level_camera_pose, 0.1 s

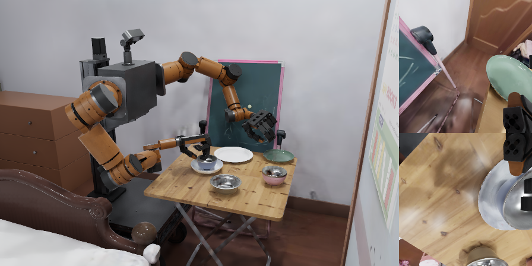R 5 801 1794, 18 98 -3, -97 18 16, 26, tips -96 -80 143, -88 -105 147, -64 -120 143, -37 -91 43, -19 -109 35. L 405 767 1977, 41 90 -15, 69 -41 -60, 41, tips -97 77 146, -99 120 151, -74 135 147, -37 90 44, -18 109 36. Camera 862, 0 34 94, 100 0 0
R501700698518598497403518516026t500500500i500500500m500500500r500500500l500500500 L601692744541590485569459440041t500500500i500500500m500500500r500500500l500500500

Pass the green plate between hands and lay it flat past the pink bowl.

R500695698518598497403518516026 L601692744541590485569459440040m499501500
